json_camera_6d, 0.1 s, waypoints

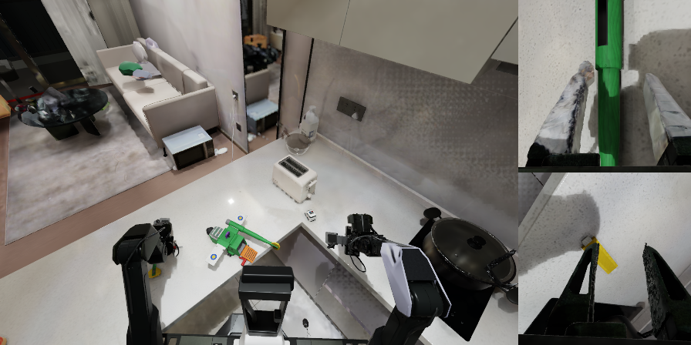R 360 273 883, 11 22 97, 13 -97 20, 33. L -465 299 996, -53 3 85, 84 17 52, 44. Camera 966, 0 -70 -72
{"right": {"position": [0.360, 0.273, 0.883], "rotation": [-0.985, -0.105, 0.135, 0.131, -0.970, 0.204], "gripper": 0.033}, "left": {"position": [-0.465, 0.299, 0.996], "rotation": [0.130, -0.985, 0.113, 0.837, 0.170, 0.520], "gripper": 0.044}}

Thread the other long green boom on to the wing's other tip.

{"right": {"position": [0.360, 0.273, 0.882], "rotation": [-0.986, -0.103, 0.133, 0.128, -0.971, 0.199], "gripper": 0.033}, "left": {"position": [-0.480, 0.303, 1.014], "rotation": [0.119, -0.985, 0.122, 0.844, 0.165, 0.511], "gripper": 0.042}}
